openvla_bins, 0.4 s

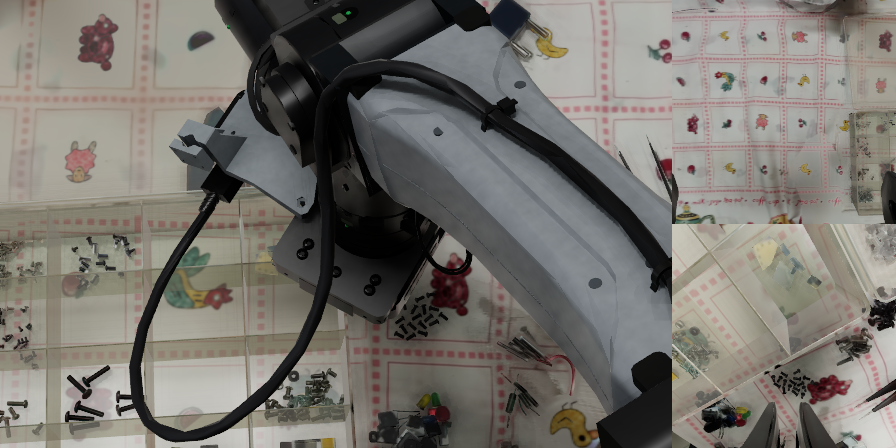R 21 23 795, 2 36 93, 50 -81 31, 12. L -338 -49 585, -3 -11 99, 100 -3 3, 98. Camera 825, 0 -35 -94

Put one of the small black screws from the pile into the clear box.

133 135 146 125 137 145 33 128 128 128 128 128 128 255
